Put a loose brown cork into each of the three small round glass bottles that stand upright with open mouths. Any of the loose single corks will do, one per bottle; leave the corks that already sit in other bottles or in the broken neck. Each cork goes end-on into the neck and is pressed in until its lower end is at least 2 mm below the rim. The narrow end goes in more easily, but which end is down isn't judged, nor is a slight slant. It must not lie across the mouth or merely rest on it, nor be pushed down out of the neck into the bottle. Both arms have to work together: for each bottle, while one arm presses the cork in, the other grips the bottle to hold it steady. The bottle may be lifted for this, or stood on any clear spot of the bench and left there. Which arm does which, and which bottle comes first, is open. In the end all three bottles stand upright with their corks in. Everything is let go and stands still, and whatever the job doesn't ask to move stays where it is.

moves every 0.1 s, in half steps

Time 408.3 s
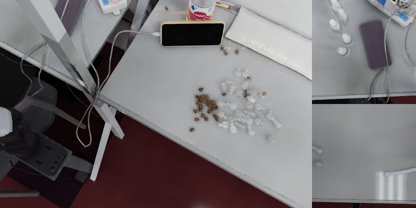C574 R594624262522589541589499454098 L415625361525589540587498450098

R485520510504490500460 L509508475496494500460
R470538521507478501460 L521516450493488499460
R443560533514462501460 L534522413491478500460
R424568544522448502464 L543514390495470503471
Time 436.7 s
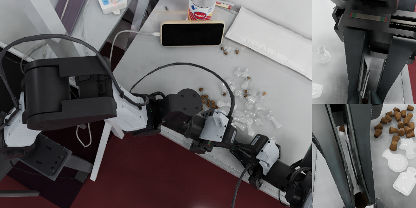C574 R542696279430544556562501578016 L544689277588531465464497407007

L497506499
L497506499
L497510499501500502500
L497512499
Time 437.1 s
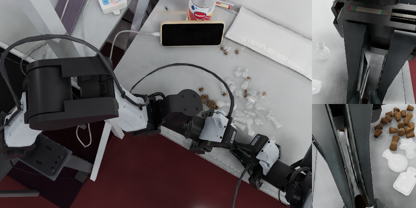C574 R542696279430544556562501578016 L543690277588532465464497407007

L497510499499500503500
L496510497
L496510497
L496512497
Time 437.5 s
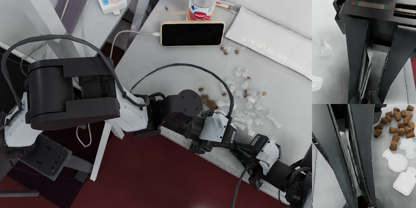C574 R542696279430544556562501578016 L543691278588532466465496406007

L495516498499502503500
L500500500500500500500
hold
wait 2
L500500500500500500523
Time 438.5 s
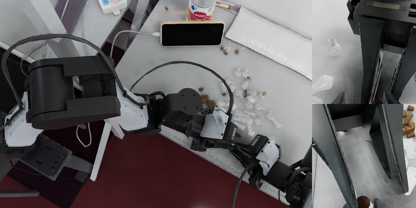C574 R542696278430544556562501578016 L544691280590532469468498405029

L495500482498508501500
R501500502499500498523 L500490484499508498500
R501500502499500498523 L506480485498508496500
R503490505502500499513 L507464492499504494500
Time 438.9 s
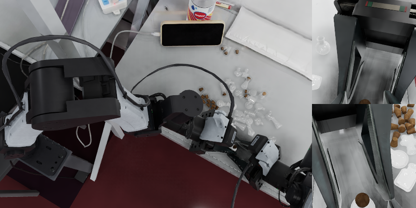C574 R542697278430545555563502578038 L544692278588533466465496406029

R504478511 L509448504501500493500
R504460511 L507432505501498493500
R507442517508500498500 L508414510501496490500
R508430519511500496500 L506406515503494489500
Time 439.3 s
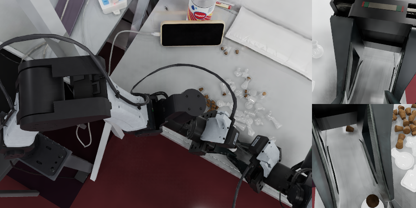C574 R542693276430546554563506578038 L543688276586536463463493407029

R505426518511500496500 L504408516503494489500
R517444518510500497495 L499426523506492499500
R528460519510502497495 L494446531509490509500
R543472520510502497500 L485458543514486522500
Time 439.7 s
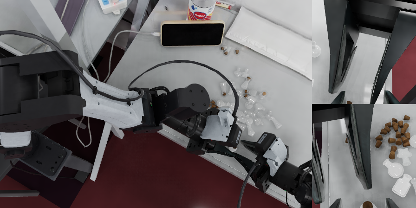C574 R544688277431547555564506576034 L539685275580546462463487408029

R550476516512502498500 L485454556522484527500
R553480514512500498500 L490440569528482526500
R552480512513500500500 L496436577530480522500
R553478514515498499500 L493444583534480525500
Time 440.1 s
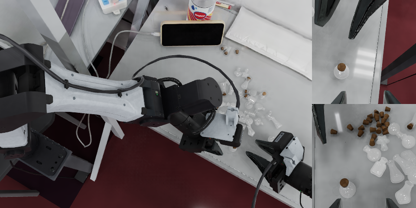C574 R551687277433548556567507574034 L533684276566566464468482407029

R553478514517498498500 L490454590534478529500
R554478516517498498500 L489456593534480529500
R553478514517498498500 L492458593536480528500
R553478514517500498500 L489470593536482533500
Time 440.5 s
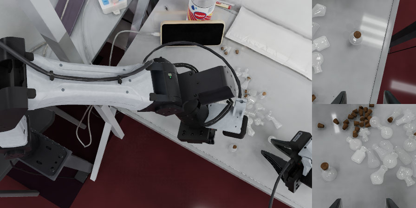C574 R561686278434548558569506572034 L527678283545586474477483404029

R553478514516500496500 L484488591534482538500
R553480514514500497500 L479502591535482543500
R553484514514500497500 L477506592536484544500
R542492518514500497500 L479510591535484543500
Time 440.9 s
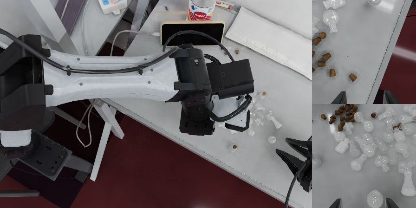C574 R569686278436547560570504571034 L521678288519597484485486402029

R529500520512500498500 L480516588535486543500
R513502520510500501500 L482536576533486535500
R506504519508500502500 L490554565530488525500
R500502521508500502500 L493564549524490514500
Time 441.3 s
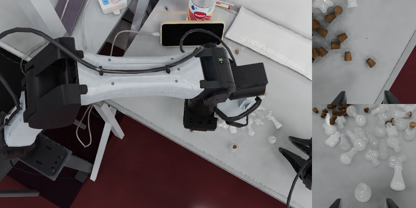C574 R571688279436547561570502572034 L519683293502600491489491401029

R494504519507502505500 L496564539520492507500
R491500512502502508500 L495544537518492504500
R483500502498500513500 L484532534515494508500
R484498500498500513500 L486522533515494506500
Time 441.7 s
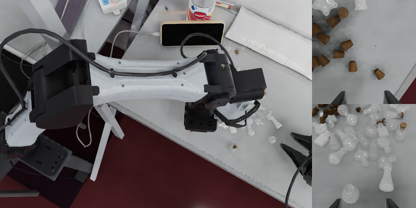C574 R573689282439547563571498571034 L520689294500600493492493401029

R484498500500498512500 L489518534514496504500
R484498500501498511500 L489516534514496504500
R485498501501498511500 L489516534514496504500
R488496500502500508500 L488512532512496505500
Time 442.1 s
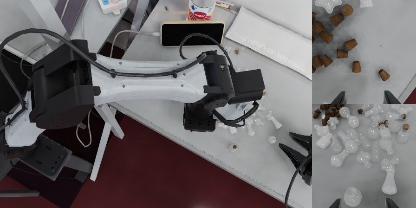C574 R572689282437546563570499571034 L519690295499600496492496400029

R491496500 L492508523509496504500
R495498498 L495504516505498502500
L497504511
L498502508
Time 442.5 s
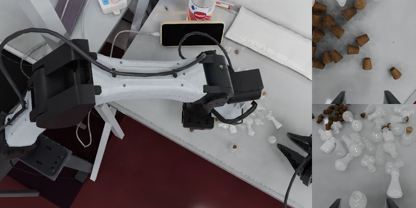C574 R571689282436544563571502571034 L518691297498600499493499400029

hold
hold
hold
hold
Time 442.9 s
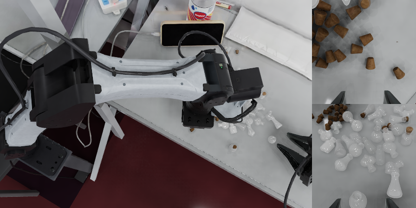C574 R571689282436544563571502571034 L518691298498600499493499400029

R495504503499496498500 L503506496500500500490
R488508507499494498500 L504510495500500500490
R481514511499490498500 L507518492500498500495
R480518513499488498500 L507522487
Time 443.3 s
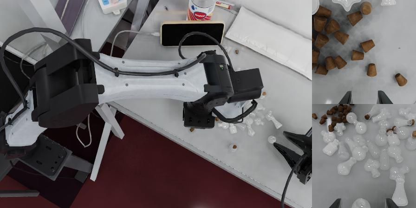C574 R568690282434544561568502573034 L519693298498600499494499400020

R487518509498492501500 L503516489
R499516510 L501514493
R505516509 L502512492
R504514507 L501512490
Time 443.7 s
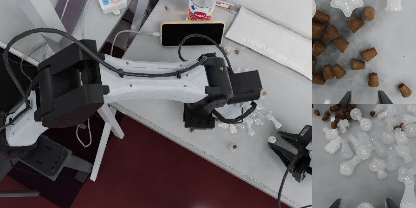C574 R567692283432544559566502575034 L519696298498600499495499400020

R501516506 L500512491
R500518504 L500512491
R498520501 L501512490
R499518498 L502510492
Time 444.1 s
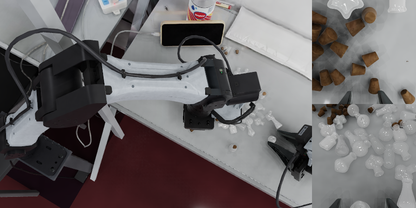C574 R567694284433544559566500575034 L519697298498600499495499400020

R495516496 L504512491
R498512496 L504512491
R498508496 L504510491
R499508498 L504510491
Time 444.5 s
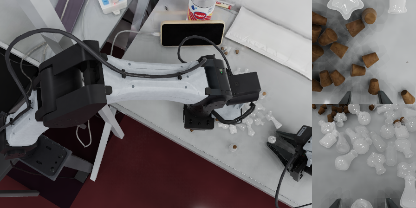C574 R567695284432544559566501575034 L519697298499600499495499400020

R499506498 L504510491
R499506498 L504510491
R499504498 L504510491
L503508494
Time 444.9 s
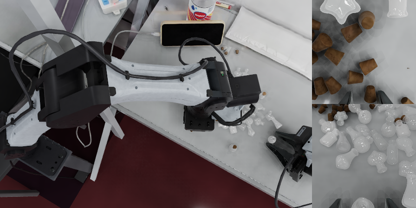C574 R567696283432544559566502575034 L520699297498600499495499400020

L502498495
L502496495
L503496496
L503498496
L503496496
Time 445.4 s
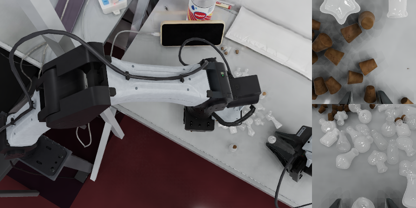C574 R567696283432544559566502575034 L520699297498600500495500400020

R500500500501498497476 L503496496500502500486
R500500500501498497476 L501496497500502500486
R501500502501498497489 L501498502
R501500502499500498494 L502498504
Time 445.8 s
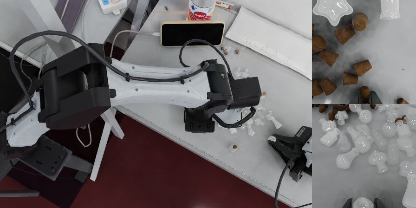C574 R567696283432544559566501575016 L520699296498600500494500400007

R501500502499500498494 L502496504
R501500502499500498494 L502498504
R503500501499500498504 L509490504501500497500
L514482504500500496500
L512470505
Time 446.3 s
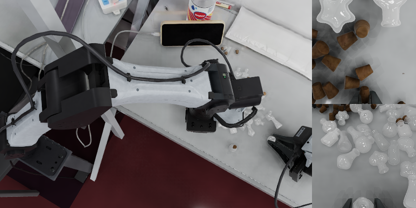C574 R566696283432544559566501576016 L521698297498600500494500400007

L509460504
L501456502
L496452502499500498500
R504500503 L494458501501480497500
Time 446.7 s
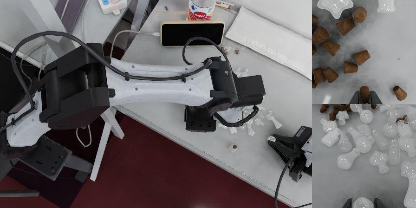C574 R566696283432544559566501576016 L519696296495600500494499400007

R504500503 L503460501501462493500
R504500503 L501464502501432490500
L495462503502412492500
L489462501502398492500
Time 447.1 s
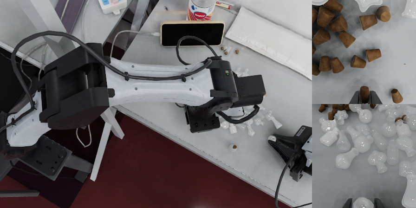C574 R567696284432544559566501576016 L519696296494600499518500402007

L484462500502390492500
L481462499502388492500
L484462500504386491500
L485462501504384491500
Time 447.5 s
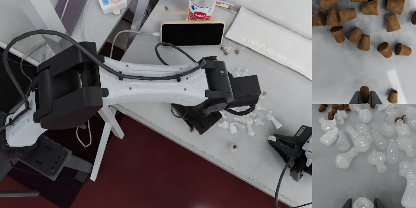C574 R567696284432544558566501576016 L516695296494600499570504429007

L485464501502384492500
L485464501501384490500
L485466501501384490500
L483470502502382492500
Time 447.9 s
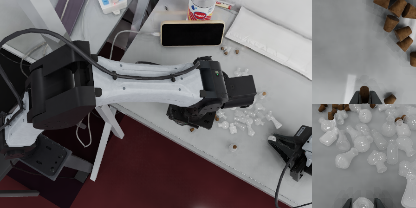C574 R567696284432544558566501576016 L515694296494600499597506476007

L483474502502382492500
L486486503502404492500
L489496504502428492500
L491502505501456493500
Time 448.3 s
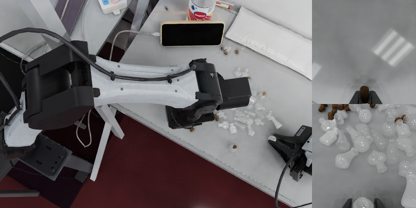C574 R567696284432544558566501576016 L514697296495600500598505519007

L491504505501474493500
L491502505499484494500
L491502505500490496500
L491496505500494496500
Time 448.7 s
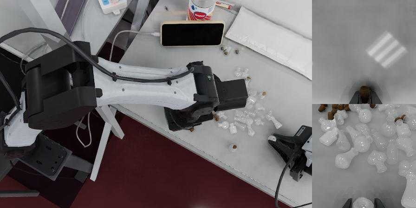C574 R567696284432544558566501576016 L514699296497600500597503525007

L491496505500494496500
L489496504
L489496504
L489496504499496498523
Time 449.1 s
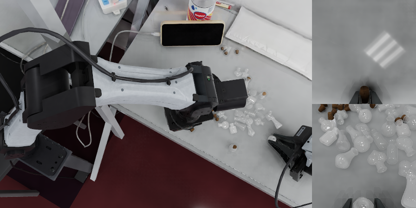C574 R567696284432544558566501576016 L514699296498600500597502526007

L489496504499496498523
L489496504499496498512
L490496503
L490496503
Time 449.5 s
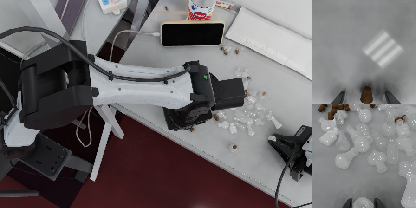C574 R567696284432544558566501576016 L513699296499600500596501527029

L493496504
L496490502
L498484501
L503470501
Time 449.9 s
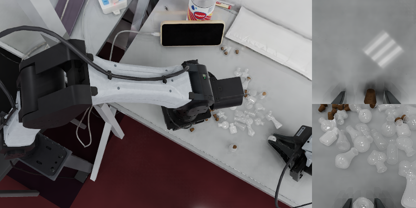C574 R567696284432544558566501576016 L512699296498600499596502528029

L503456501
L510446501
L524436503501502490500
L531440503502522487500
